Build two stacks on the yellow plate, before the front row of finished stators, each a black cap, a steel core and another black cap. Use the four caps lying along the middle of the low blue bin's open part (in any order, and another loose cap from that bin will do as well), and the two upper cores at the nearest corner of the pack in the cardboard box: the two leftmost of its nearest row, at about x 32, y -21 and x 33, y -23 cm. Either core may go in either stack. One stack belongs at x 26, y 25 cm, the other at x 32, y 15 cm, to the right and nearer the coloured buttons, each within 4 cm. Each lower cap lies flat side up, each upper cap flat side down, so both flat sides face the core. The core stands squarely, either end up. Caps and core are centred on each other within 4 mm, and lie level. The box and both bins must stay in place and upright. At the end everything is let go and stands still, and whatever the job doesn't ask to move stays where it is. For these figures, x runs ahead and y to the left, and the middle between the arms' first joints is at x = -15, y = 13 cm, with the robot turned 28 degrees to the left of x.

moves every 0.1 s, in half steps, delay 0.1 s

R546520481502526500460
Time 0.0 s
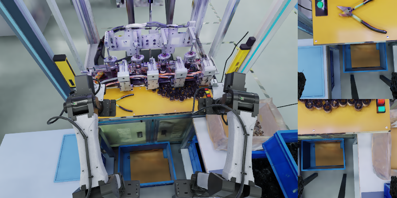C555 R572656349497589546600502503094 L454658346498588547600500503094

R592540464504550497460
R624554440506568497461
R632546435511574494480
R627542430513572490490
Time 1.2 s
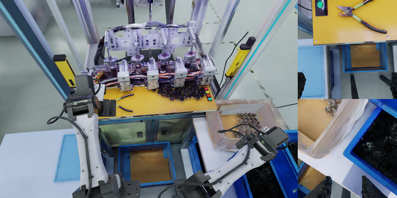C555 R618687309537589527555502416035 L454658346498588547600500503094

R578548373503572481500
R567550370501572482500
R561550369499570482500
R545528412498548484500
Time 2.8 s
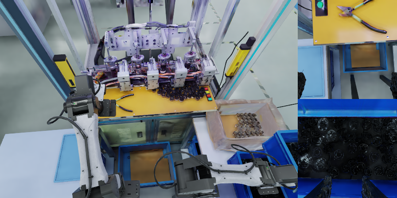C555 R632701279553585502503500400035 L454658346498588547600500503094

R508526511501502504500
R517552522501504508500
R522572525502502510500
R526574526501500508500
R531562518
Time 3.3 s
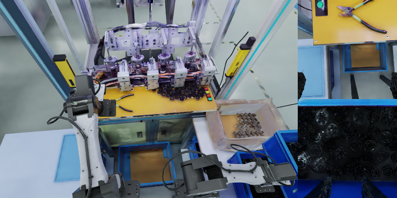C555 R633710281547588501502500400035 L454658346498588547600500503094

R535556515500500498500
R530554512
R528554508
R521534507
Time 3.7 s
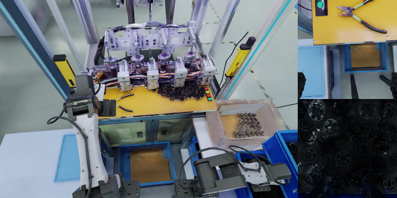C555 R636722283545590501502500400035 L454658346498588547600500503094

R517512505
R517496505501498494500
R511496504
R505498505
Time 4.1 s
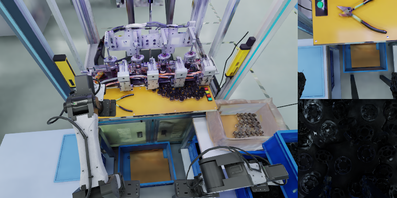C555 R638725283547588501501500400035 L454658346498588547600500503094

R503500506
R503500504
R503500504
R503498504
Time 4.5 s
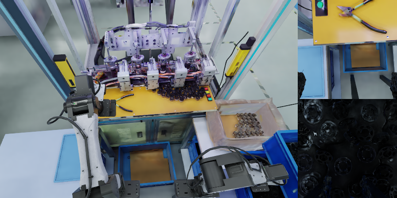C555 R638725283546589501501500400035 L454658346498588547600500503094

R503496504
R503496504
R502496502
R504496501
R504496501
R504496501
R502496502
R502496502
hold
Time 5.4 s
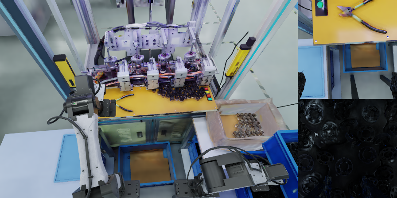C555 R638725283547588501502500400035 L454658346498588547600500503094

hold
hold
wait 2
R507514503
R517526505
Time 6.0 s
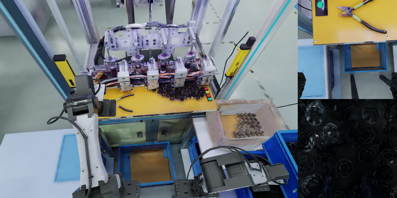C555 R638725283547588501502500400035 L454658346498588547600500503094

R519534507
R521528507
R521518505501502492500
R514516502501502492500
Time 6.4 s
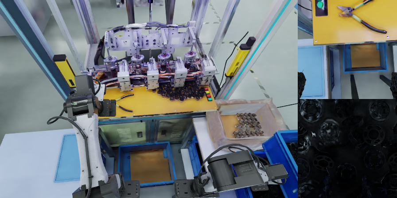C555 R640730284544590501503500400035 L454658346498588547600500503094

R506516499
R497518496
R495516497
R495514497
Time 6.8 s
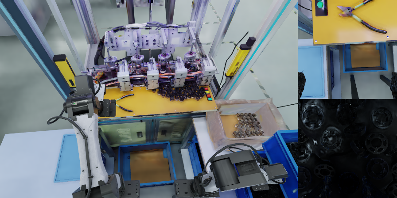C555 R642731285546589502503500400035 L454658346498588547600500503094

R495512495
R495512497
R495512497
R493512495
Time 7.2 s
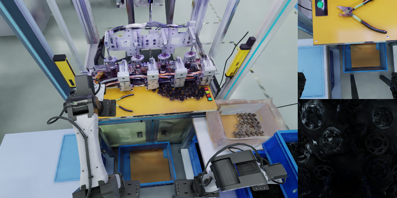C555 R642731285547588502503500400035 L454658346498588547600500503094

R493508495
R493506497
R493504497
R493504497
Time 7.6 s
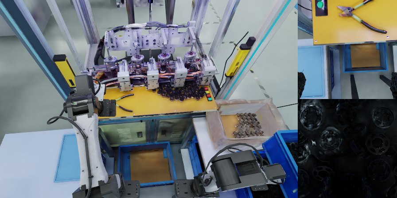C555 R642732285548588502503501400035 L454658346498588547600500503094

R493504497
R493504497
R493504497
R493504497
R493504497
R493504497
R493504497
R493504497
R494504499
R494504499
R493504497
R494504499
R496504499499500504484 L547504529518496473460
R495504497499500504484 L592508557536494444460
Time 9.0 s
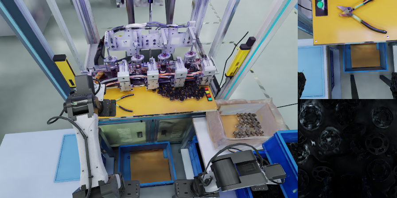C555 R642732285548588501502500400031 L455658346499588547600500503084

R494504499501500504492 L628510571545498426465
R494504499 L641492576552500419485
R494494499 L645476577554506417493
R494484501 L647470573550510415500
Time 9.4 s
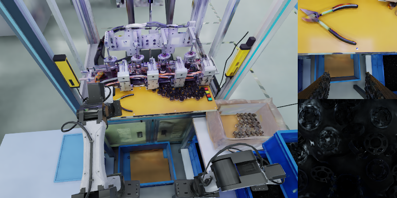C555 R642732284548588501502500400023 L472667353523579557595470504040

R492468501500500502506 L649468564544518414500
R488452502 L652462556539524413500
R488428502 L652460541533532414500
R484410502 L652454531529538415500
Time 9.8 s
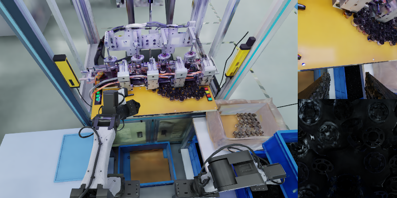C555 R639730284546589500501500400023 L494673361552557563577437493040

R479386505 L653458519522546418500
R473372508504498497500 L651466509516552423500
R468372529516498500500 L647470494509558430500
R459384549527500506500 L641470482508564434500
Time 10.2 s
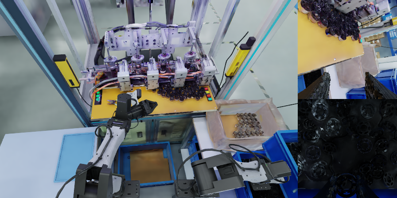C555 R635718284544590500501500400023 L514676364577534554550415483040

R438410586548502523500 L635472469505568439500
R425426619568506534500 L629480456502572445500
R411436645584512548500 L621486445499574454500
R402438663592516559500 L615486442498576462500
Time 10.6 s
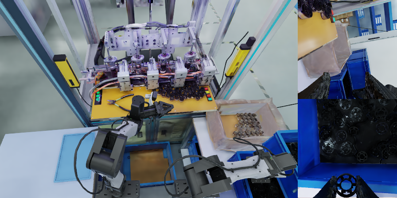C555 R626706293533593515497517401024 L539683361597510523515403482040

R394432666592520571500 L608476449503572467500
R392424666587522582500 L602474450506568473500
R388416657577522593500 L590476454509554480500
R385410649568522603500 L580482457510544484500
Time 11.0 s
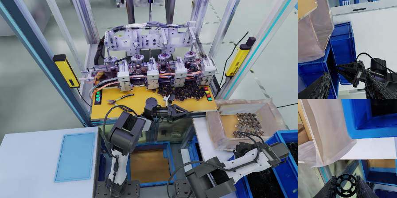C555 R610702315504588547476546415024 L557686355599496490495401487040

R382400640555520611500 L564482468511528490500
R381394634546518618500 L553484478511516492500
R383398623536510614500 L536486484507508495500
R388404612527504607500 L529488490505506495500
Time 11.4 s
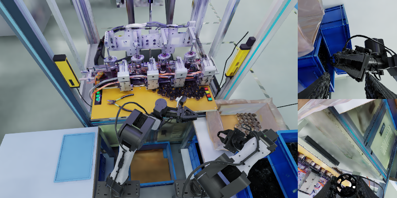C555 R591695334466569564445541427024 L567685350597492475488402486040

R425418578522502576500 L518496497504504497500
R467428552521504545500 L512496502
R497438533521506521500 L509496505
R504446528522504511500 L507496505
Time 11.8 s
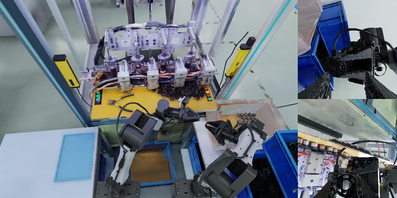C555 R578691343444552565433518428024 L569684348596492473488402486040

R506450525523502505500 L507496505
R508452525523500503500 L507496505
R507458521520500501500 L507496503
R502470514514498502500 L504498501
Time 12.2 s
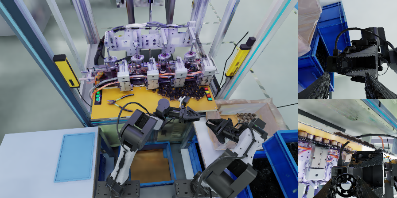C555 R578687345444548568432520430024 L570684349596492473487402485040

R499484506509498503500
R498492502
hold
hold
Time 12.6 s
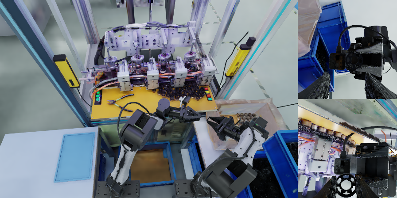C555 R578684346443544570432522431024 L570684349596492473487402485040

hold
hold
R500504498
R500504498
R500504498
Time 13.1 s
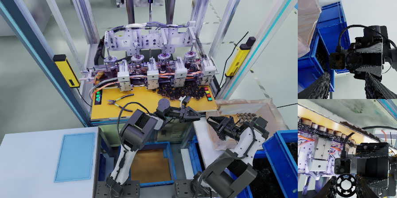C555 R578684346443543570432523430024 L570684349596491473487402484040

hold
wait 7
L516492496500498500500
L533486489
L542482485
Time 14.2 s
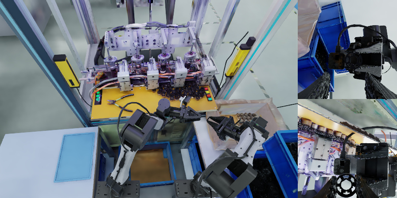C555 R578684346443543570432523430024 L571683348596491473486402484040

L545484487
L534488495
L527490502500494502500
L517492505500494502500
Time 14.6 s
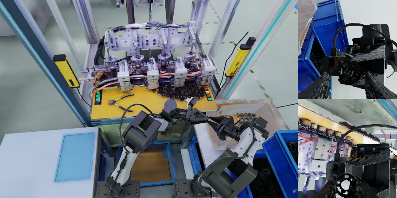C555 R578684346443543570432523430024 L578682345595491471486402485040

L511492504
L507496503
L503496504
L503496504
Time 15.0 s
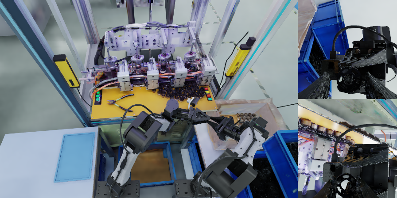C555 R578684346443543570432523430024 L580681345595491472486402485040

L501496504
L501496504
L500494502
L500492500
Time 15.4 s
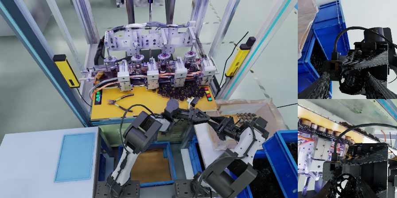C555 R578684346443544570432523430024 L580682345596492473487402485040

L500490500
L500488498
L498486498
L497486496
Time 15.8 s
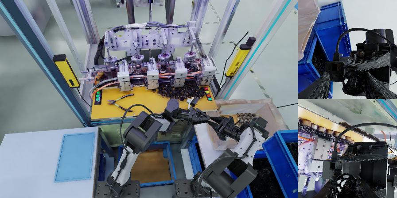C555 R578684346443544570432523430024 L580683346596492474488402485040

L497486496
L498490498
L500496498
hold
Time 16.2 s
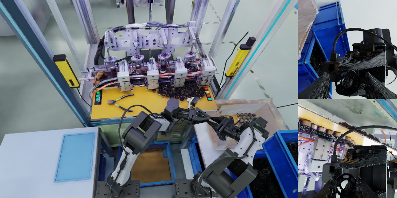C555 R578684346443544570432523430024 L580681345596492474487402484040

hold
L500502500500500500479
L500502500500500500479
L500500498500500500490
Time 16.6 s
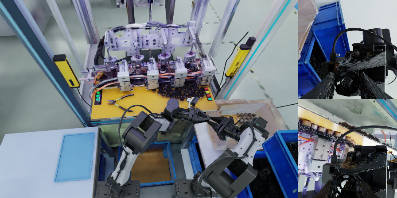C555 R578684346443544570432523430024 L580681345596492473487402484026

hold
hold
hold
L500500500500500500506
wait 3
R500500500500500500514
R500500500500500500512
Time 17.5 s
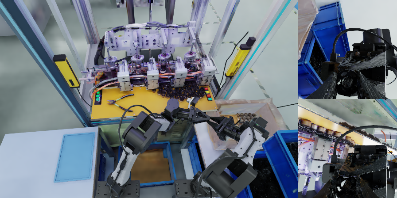C555 R578684346443544570432523430026 L580681345596492474487402484023

R500500500500500500507
hold
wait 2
R516500475500494486500
R533502450500488472500
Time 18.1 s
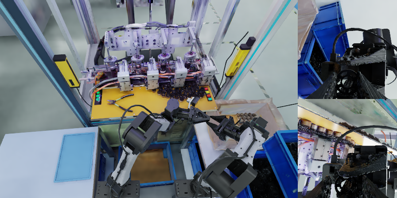C555 R579685346443544569432523430036 L580681345596492474487402484023

R556516429492482451500 L488500512504494501500
R565528419485476431500 L476500526508488501500
R575550410475470413500 L475508546513474508500
R588566404464466398500 L477520564514462514500
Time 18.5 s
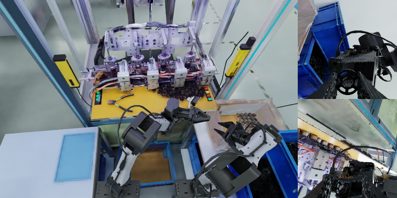C555 R589688337453559565440533427036 L580679346596492474487403480023

R606564399456464387500 L484536583516452526500
R621556394453462378500 L490552591518446536500
R639546390446466375500 L489562589522446549500
R648540384439470378500 L487562589527448557500
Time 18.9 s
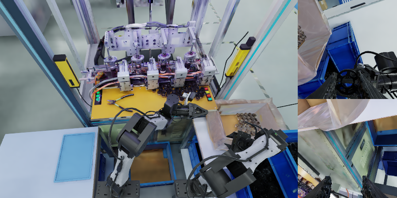C555 R602698322480587545471538412036 L578681355600502495501405468023

R652526386436476384500 L482554584532456566500
R657510389432480387500 L479552576533462572500
R646508407442488402500 L470554565532470580500
R638506424450492415500 L462560554532478588500
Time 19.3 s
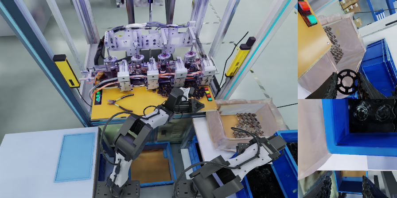C555 R618706305519597517497518402036 L577686369594529520535417457023

R620518451467496432500 L456562541531488596500
R607524471479498444500 L449564536528496601500
R592534490492500459500 L440574531523504610500
R583540499497500466500 L433598526516508617500
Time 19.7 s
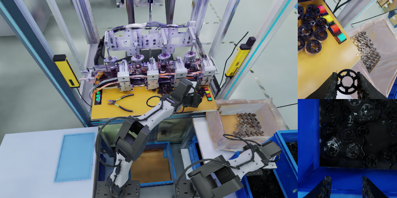C555 R628715297539592502503501400036 L574683377575555536565447445023

R575540503500500472500 L436614516506514616500
R569540504500500474500 L438612505497516612500
R555520504500500476500 L446596494490514582500
R539504502499500480500 L451584483486508557500
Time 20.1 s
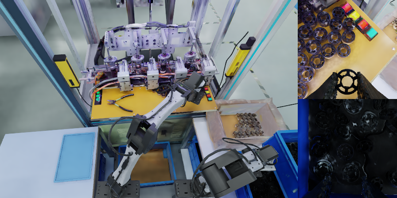C555 R635725297544590502503501400036 L570686383547577542577488437023

R524494498498500486500 L454578479483504537500
R520494497496500488500 L472562488486500524500
R520494497496500488500 L483554495488500516500
R520492497496500488500 L490550498490498514500
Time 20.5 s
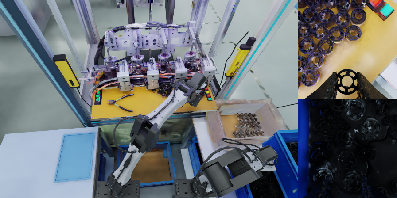C555 R636726297547588502503501400036 L565690381536585539576498435023

R516492498498500490500 L494544501491498509500
R514492498499500492500 L496530501493498505500
R512492500499500494500 L498510500
R510492500 L500494502
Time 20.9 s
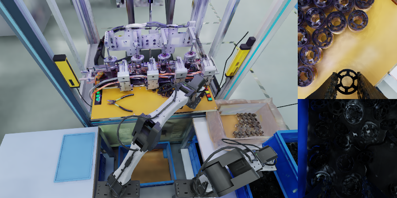C555 R637726297549587501503500400036 L564697380530589535576499435023

R508494501 L503490504
R504496501 L502492502
R504496501 L502496500
R502496502 L502498500
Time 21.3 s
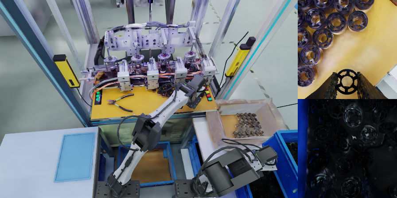C555 R638725297550587501503499400036 L564696380531588535576499435023

R502496502
R502496502
R502496502
R502496502
R502496502
R502496502
R502496502
R502496502
R502498502
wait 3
R510512502 L502510502
R519524505502500498500 L504522501
R521532505 L502532500
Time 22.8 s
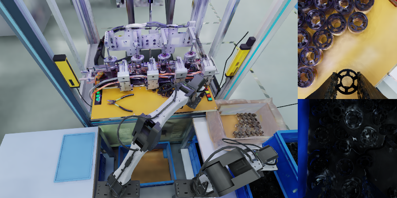C555 R639726297550587501503499400036 L564697380531588535576499435023

R521530505 L502532500
R515524504 L502520502
R507524503502500498500 L502508502
R498522500
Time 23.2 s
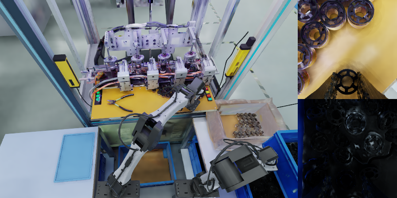C555 R642729298551586501502499400036 L564703380530589535576499435023

R494520499 L495504497
R496516499 L495504495
R496514499 L493504493
R496512499 L493504491
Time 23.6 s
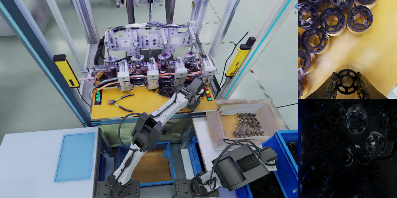C555 R642731298550587500502499400036 L565703381532587536576499435023

R496512499 L491504491
R496512499 L493504491
R496510499 L491504491
R494508499 L493504493
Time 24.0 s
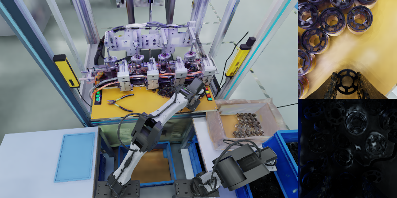C555 R642731298551586501502500400036 L565703381532587537576499435023

R494506499 L493504493
R492506499 L493504495
R494504501 L493504495
R494504501 L495504495
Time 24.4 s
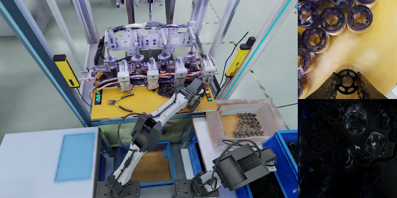C555 R642732298552586501502500400036 L565703381532587537576499435023

R494504501 L497502494
R494504501 L497502496
R494504501 L496502499
R494504501
R494504499
R494504499
R494504501
R494504501
R494504501
R494504499
R494504499
R494504499
R496504499
R496504499
R496502499500500502484 L500502498500500502516
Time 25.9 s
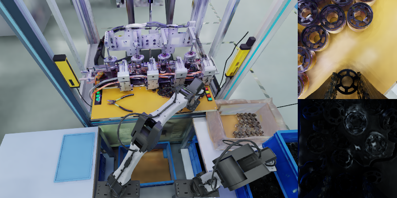C555 R642732298552586501502500400036 L565703381532588536576499435023

R496502499500500502484 L500502498500500502516
R495502497500500502491 L501476494499498494510
R495502497 L503452491496496486500
R495494497 L512436488493490467500
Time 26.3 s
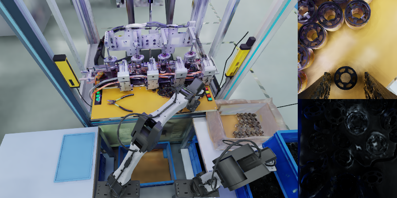C555 R642732298552586502503500400024 L564703379531588535576499435038

R493484497 L527422490492484445500
R491468497498500500506 L536420495488480421500
R490452498 L548416507489476401500
R486428500 L555416516489476388500
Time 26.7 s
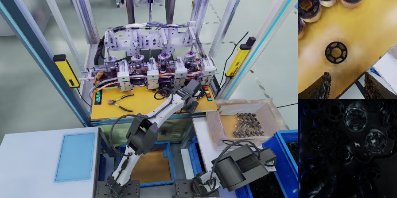C555 R641731297551586501502500400024 L563701372541587526580479444038

R482412503 L561412517490480384500
R475386506502500498500 L560408511490490384500
R467370509 L555408502489500386500
R458368533517502504500 L543408493488508393500
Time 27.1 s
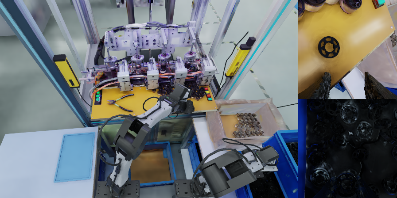C555 R636721296548588501503499400024 L565699370571566524570439462038

R447378549530506514500 L534406483487516399500
R421406581554512534500 L522406470488524409500
R399428609571516554500 L513404464491532412500
R379436634584522574500 L504404461496538420500
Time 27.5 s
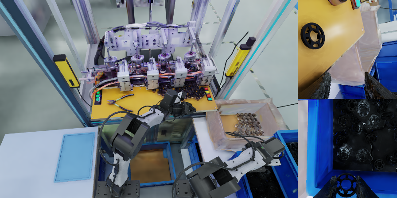C555 R627706303539591512501513401024 L568697366592537515540411477038

R367432648590526587500 L493418455497542428500
R361420649584530602500 L483440444497546442500
R358414645576530616500 L476450437498550450500
R363402636564530626500 L478454437506548459500
